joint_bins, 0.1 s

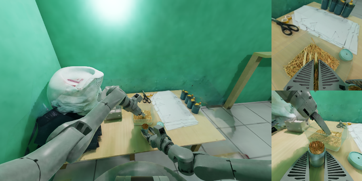R joints -17 -56 -89 -108 56 9 -33, 533 -43 30, 79 42 -44, 47 -88 0, 48. L joints 10 7 33 -67 2 57 -40, 660 -33 50, 36 -49 -80, -74 -67 8, 12. Base. Camera 37 27 678, 84 0 -54, 0 -100 0

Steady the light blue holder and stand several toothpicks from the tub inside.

128 128 128 128 128 128 128 97 128 128 128 128 128 127 128 26 128 128 128
